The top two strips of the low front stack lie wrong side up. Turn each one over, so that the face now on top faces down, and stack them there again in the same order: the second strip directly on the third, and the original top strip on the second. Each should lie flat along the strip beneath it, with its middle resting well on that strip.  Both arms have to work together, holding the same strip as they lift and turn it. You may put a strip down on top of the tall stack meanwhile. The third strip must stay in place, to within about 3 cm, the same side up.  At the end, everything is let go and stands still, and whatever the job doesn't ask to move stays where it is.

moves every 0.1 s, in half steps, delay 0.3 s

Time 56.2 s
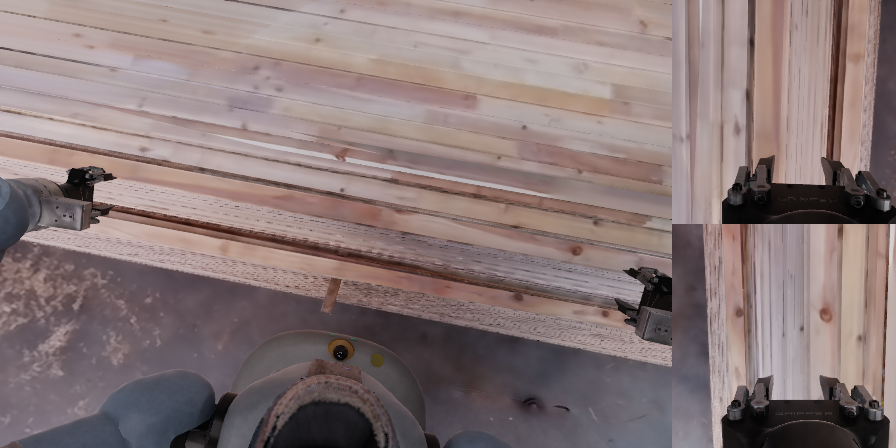C575 R625710276509590543517456588051e592613163 L397710320508590543483544412051e392608204

R493508505534500495494e486550442 L507508505535500491495
R494506509536500495495e492552449 L508504509535500491495
R495504515536500495500 L506504511535500491500
R495506515536500495500 L505502513535498491500
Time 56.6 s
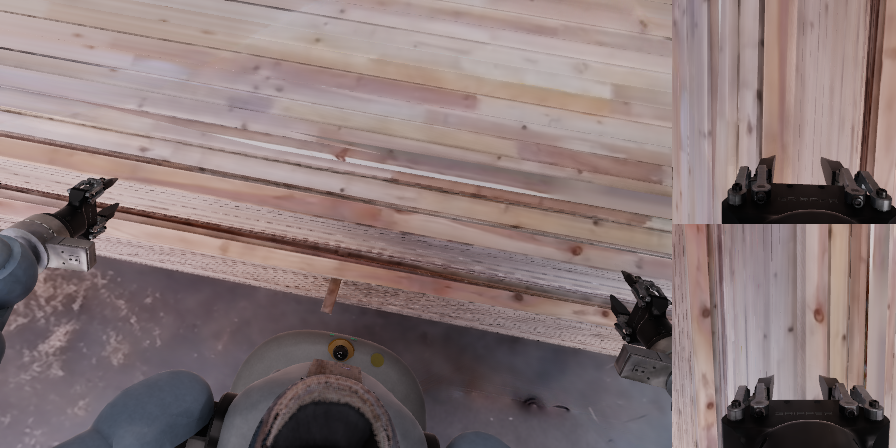C575 R626712277513575565514434574048e588621149 L397712321512575565486566426048e389616191

R497504515536500495500 L505504513535498489500
R497506515534500497500 L505504513535500491500
R499504516534500495500 L500504512535498491500
R498508513524500497500 L500506510525498493500
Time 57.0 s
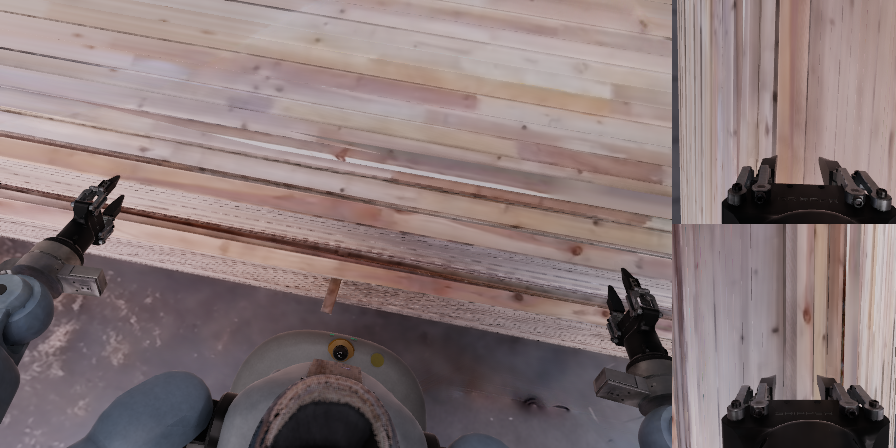C575 R626712280517555582510416554045e588630142 L399712324516555582489584446045e384626184

R498512509516500499500 L500512508513498495500
R502508510512500498500 L498508511509500496500
R504508509508500500500 L496504511510500498500
R507502513506500499500 L495502513508498498500
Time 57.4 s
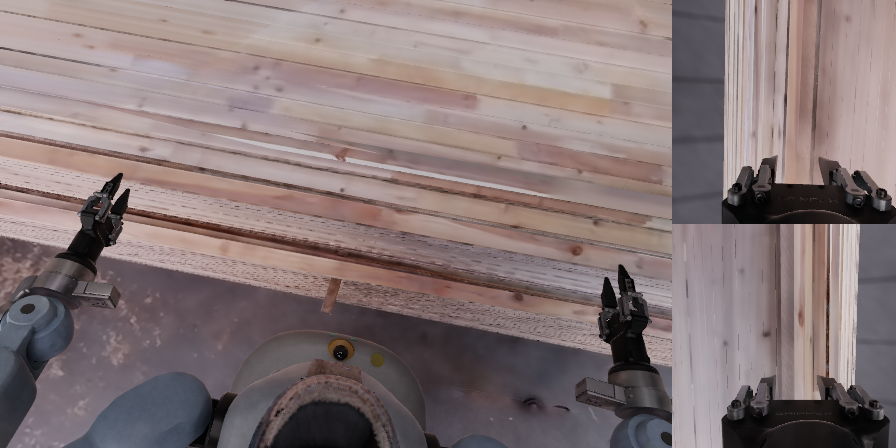C575 R626714283518536591507407535045e592637140 L400713326518536592494593465045e378634184

R507500513 L496500513
R504498511504500499500 L496496511
R504496509 L494496511
R506496509 L496496513
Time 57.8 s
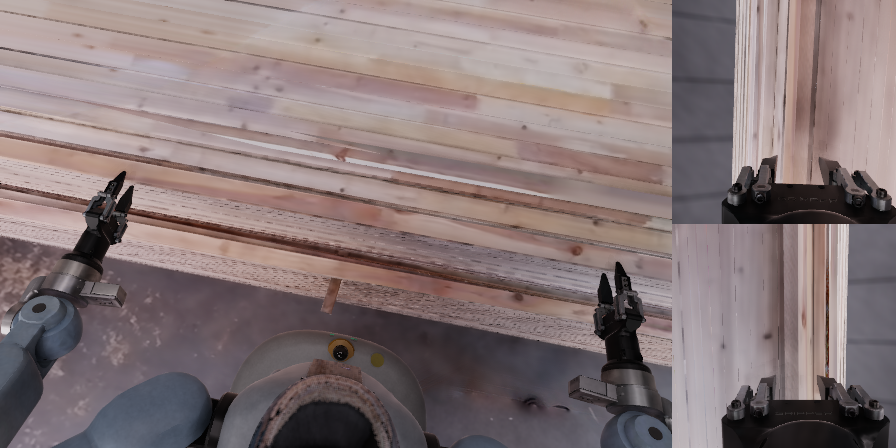C575 R626715285518531593506405531045e596640141 L400715328519531593495595470045e375637187

R506496511 L497494515
R504494511 L496494513
R504494507 L495494507
R503494504 L495494503
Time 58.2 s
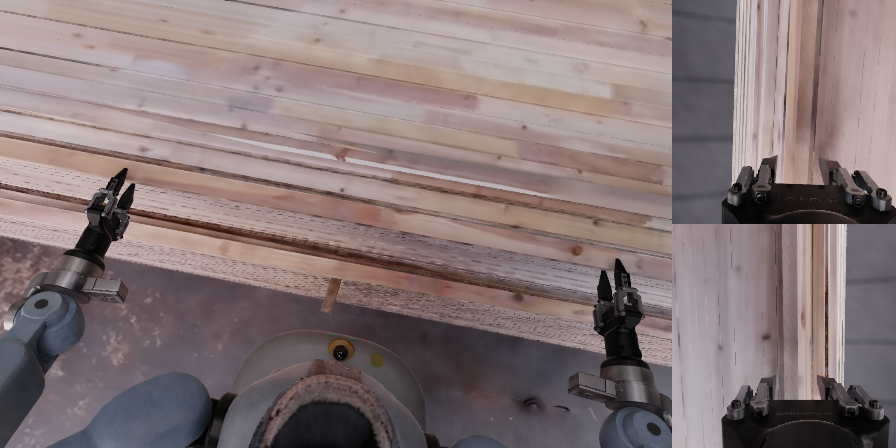C575 R626716286518530594506405530045e598641142 L401715330518531593496595470045e373638188

R503496504 L495494503
R503496504 L495494503
R503496504 L495494503
R502496502 L495496503
L496498501
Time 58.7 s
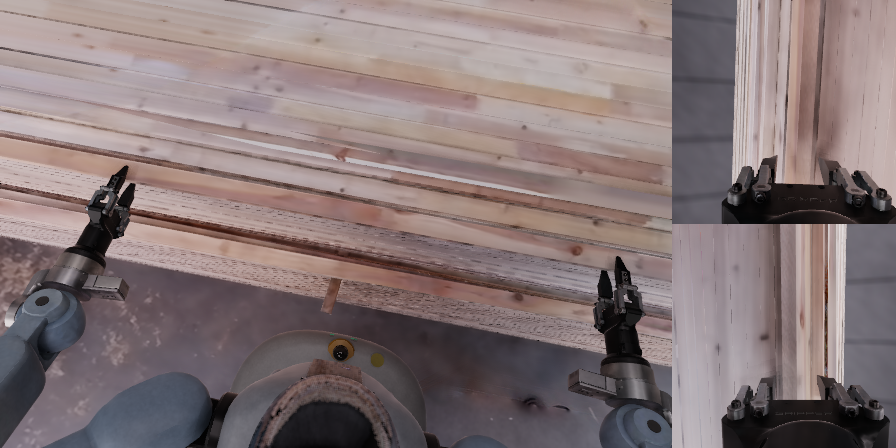C575 R626715287518530594506405530045e599642143 L401715331519530593496595470045e373639189

hold
hold
hold
hold
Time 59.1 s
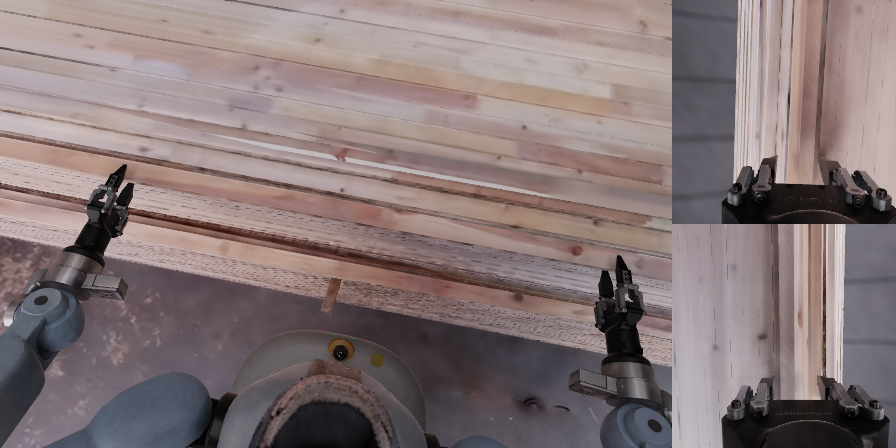C575 R627715287518530594506405529045e599642143 L400715331518530594495595470045e373639189

R500500500500500500460 L498500500500500500460
R500500500500500500460 L498500500500500500460
R500498500500500500467 L500496502502500500467
R500496502500500500484 L500496502502500500483
R500498500500500500484 L500496502502500500484
R500500500500500500484 L500498502500500500484
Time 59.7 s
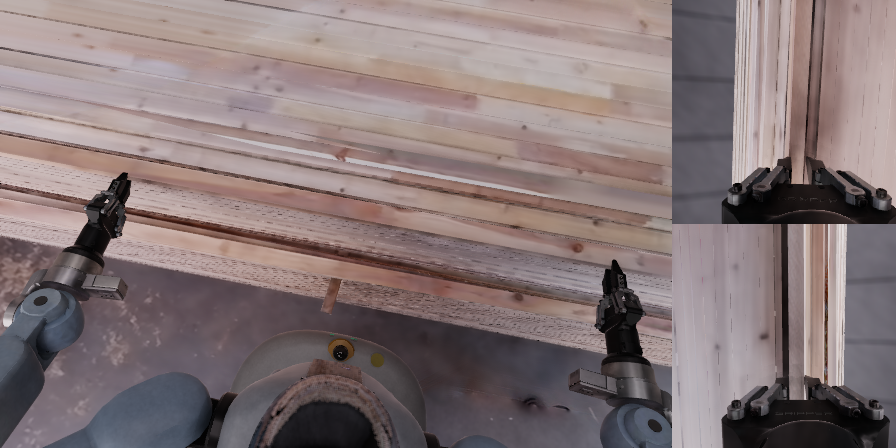C575 R627715287518530593506405530017e599642143 L400715331518531593495595470017e373639189

hold
hold
hold
hold
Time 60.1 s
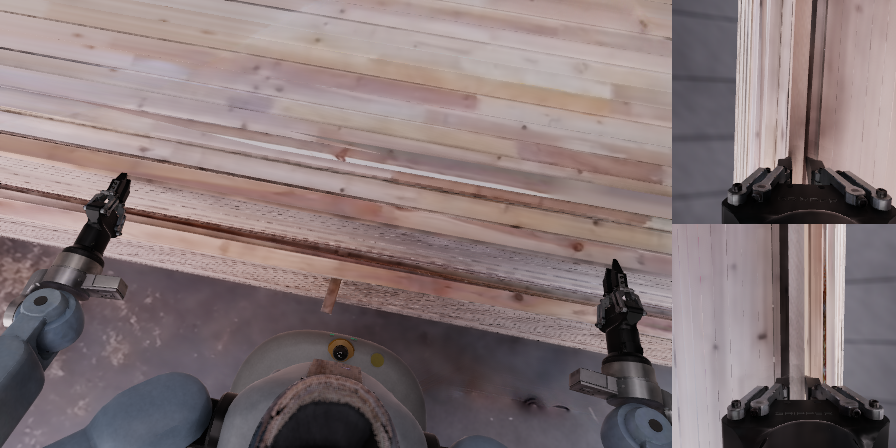C575 R627715287518530594506405530017e598642142 L400715331518530594496595470016e373638188

R500478498490500502490 L500478498490500502490
R499458496480500504490 L499458496480500504490
R500454498474500501490 L500452498475502507490
R501458504472498502490 L500460502471502510490
R502460508470498504490 L501464504471502510490
R504458509470498504490 L503466505471502508490
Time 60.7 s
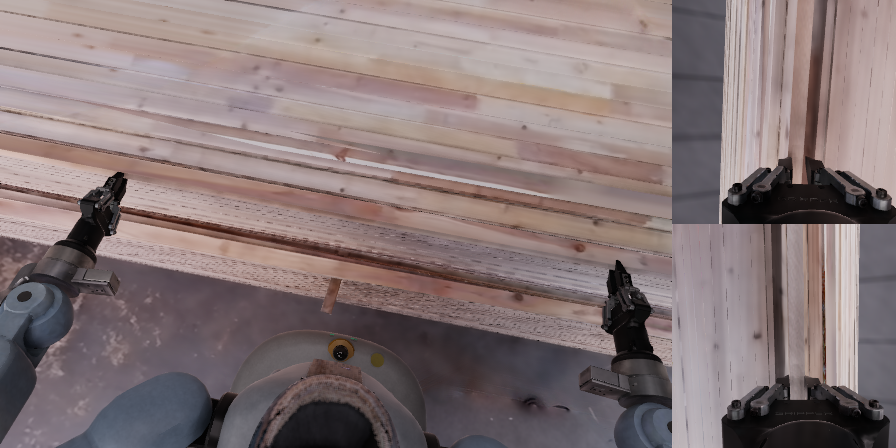C575 R626712286517542589510409541016e595639141 L400711330518541590495591459016e377635186

R504462509470498502490 L501470506469502508490
R502468510470498502490 L501472506469502508490e513452544
R502474510470498504490 L499478506469502508490e511452555
R504480509470500504490 L501484506467502509490
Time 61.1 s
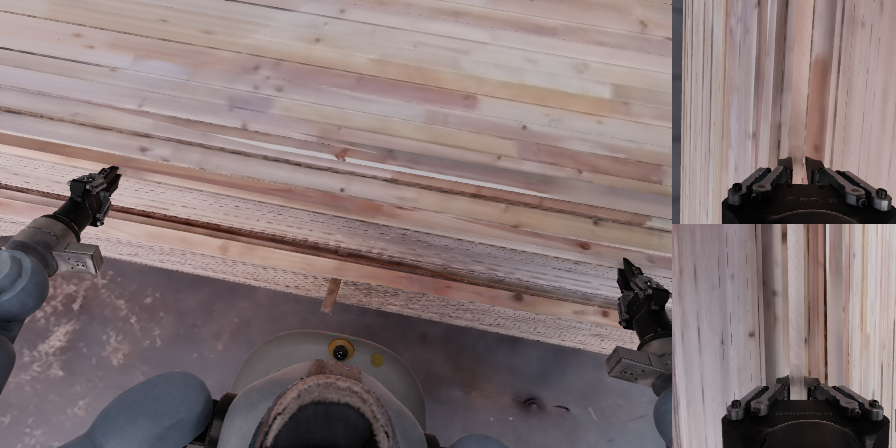C575 R626706286515563576513422562016e594633145 L400706330515562577490579439016e381627188

R504482509470500504490 L502488508467502509490
R504482509469500506490 L502488508469502506490
R504482509469500506490 L501490506469500506490
R504484511469500506490 L500490508467500507490
